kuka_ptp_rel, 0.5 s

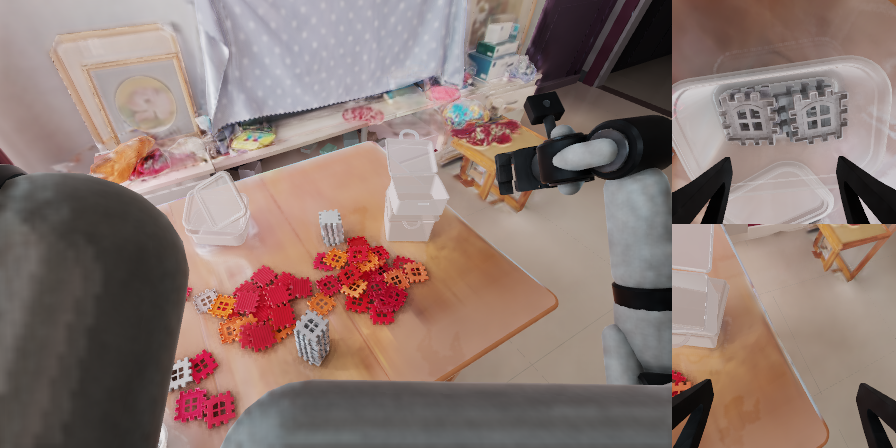R joints -3 23 10 -139 35 89 19, 546 -271 318, 73 -13 -68, 2 -98 21, 89. L joints -25 108 -85 -116 -46 -4 -14, 131 410 92, 2 -2 -100, -86 51 -2, 66. Torso joints 700. Base. Camera 63 61 681, 69 1 -72, 2 -100 0

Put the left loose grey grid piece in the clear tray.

L: PTP_REL {A1 -2.09, A2 -6.03, A3 8.90, A4 2.74, A5 -11.88, A6 -11.22, A7 -1.81}
L: GRIP(68.3)
